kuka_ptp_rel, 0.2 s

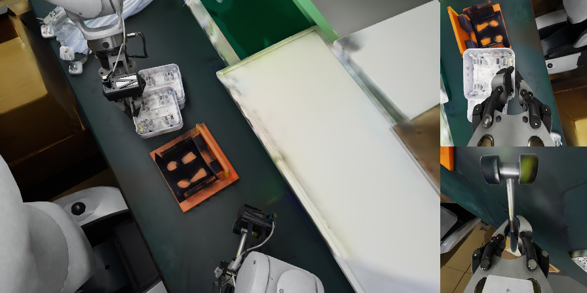R joints -26 -33 4 -109 -12 11 72, 287 -195 61, -14 15 -98, 66 -73 -20, 10. L joints 14 -19 20 -103 72 -44 15, 254 212 90, -16 -65 -74, -97 23 0, 2. Camera 278 -148 767, 15 27 -95, 87 -49 0

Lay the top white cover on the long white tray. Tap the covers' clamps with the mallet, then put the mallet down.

R: PTP_REL {A1 0.25, A2 0.82, A3 1.26, A4 1.00, A5 7.16, A6 -4.40, A7 0.27}
R: GRIP(0.0)
L: PTP_REL {A1 -0.36, A2 0.04, A3 2.32, A4 -4.75, A5 -5.50, A6 4.93, A7 -6.88}
L: GRIP(0.0)
